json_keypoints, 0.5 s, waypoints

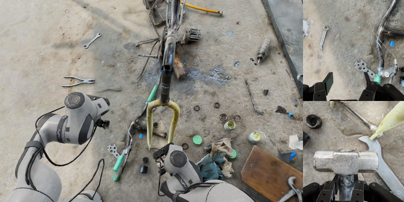R 252 -92 71, -4 2 -100, 66 -75 -4, 28. L 379 291 261, 1 0 -100, -4 -100 0, 61. Camera 163 -11 1253, 37 6 -93, 16 -99 0
{"right": {"points": [255.9, -95.3, 190.9, 235.9, -74.5, 72.0, 267.3, -110.3, 70.1]}, "left": {"points": [378.0, 290.8, 381.3, 377.4, 250.8, 261.2, 380.7, 331.5, 261.5]}}

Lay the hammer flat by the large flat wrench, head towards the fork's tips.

{"right": {"points": [258.8, -93.6, 157.3, 250.9, -85.6, 37.4, 263.5, -101.2, 37.2]}, "left": {"points": [377.9, 290.7, 381.6, 377.4, 250.6, 261.5, 380.6, 331.7, 261.8]}}
